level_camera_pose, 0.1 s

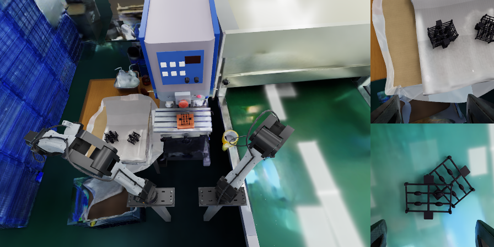R 404 1027 430, 23 95 20, 97 -20 -15, 82. L -488 822 399, 9 84 53, 99 -1 -16, 60. Camera 1106, -1 85 52, 100 1 0
R601757358523595520597480485082 L378706350509584553599499484060

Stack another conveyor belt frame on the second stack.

R602762359524595522597479484082 L378706350509584553599499484061
